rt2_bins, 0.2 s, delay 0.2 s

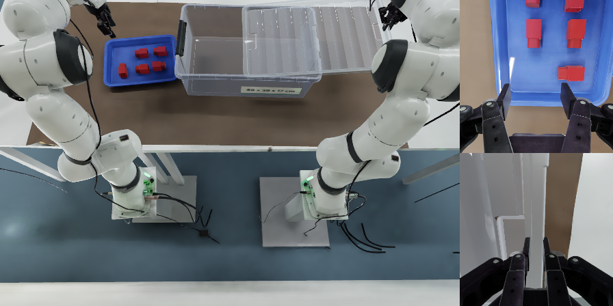R 556 -622 236, -1 -7 -100, 2 -100 7, 17. L 576 492 177, 2 -11 -99, -99 -16 -1, 60. Camera -306 4 1070, 36 -1 -93, 1 -100 1

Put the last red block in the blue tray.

0 129 166 124 130 128 128 255 128 128 127 128 128 128 85
